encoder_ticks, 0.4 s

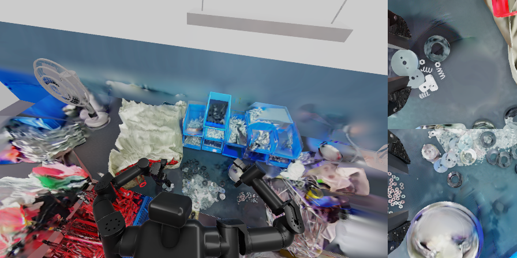R joints -30 -79 24 -119 -32 82 51, 380 -430 159, 13 11 -99, 64 -77 0, 58. L joints -62 42 -75 -87 147 55 69, 384 135 44, -8 -13 -99, -16 -98 15, 41. Camera -48 -65 1234, 66 -2 -75, 1 -100 3
1711,1148,2326,691,1681,2982,2626,58,1339,2525,1191,1060,3725,2679,2832,41

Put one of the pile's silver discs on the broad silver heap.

1711,1148,2326,691,1681,2982,2626,57,1331,2528,1193,1052,3735,2674,2839,36
